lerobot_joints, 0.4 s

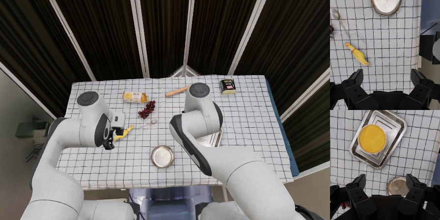R joints 8 -25 11 -146 3 124 53, 392 -120 272, 5 -3 -100, -99 -14 -4, 73. L joints -1 -40 1 -155 0 112 45, 323 246 287, -4 -1 -100, -100 1 4, 85. Camera 3 -6 1152, 47 2 -88, 0 -100 -2
{"right_j1.pos": 7.7, "right_j2.pos": -24.8, "right_j3.pos": 11.4, "right_j4.pos": -146.3, "right_j5.pos": 2.8, "right_j6.pos": 124.1, "right_j7.pos": 53.3, "right_grip.pos": 85, "left_j1.pos": -0.9, "left_j2.pos": -39.8, "left_j3.pos": 1.1, "left_j4.pos": -154.5, "left_j5.pos": -0.2, "left_j6.pos": 112.5, "left_j7.pos": 45.3, "left_grip.pos": 100}

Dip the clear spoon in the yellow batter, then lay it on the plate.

{"right_j1.pos": 9.1, "right_j2.pos": -13.3, "right_j3.pos": 15.3, "right_j4.pos": -139.6, "right_j5.pos": 3.1, "right_j6.pos": 127.6, "right_j7.pos": 57.1, "right_grip.pos": 75, "left_j1.pos": -0.9, "left_j2.pos": -39.8, "left_j3.pos": 1.1, "left_j4.pos": -154.5, "left_j5.pos": -0.2, "left_j6.pos": 112.5, "left_j7.pos": 45.3, "left_grip.pos": 100}
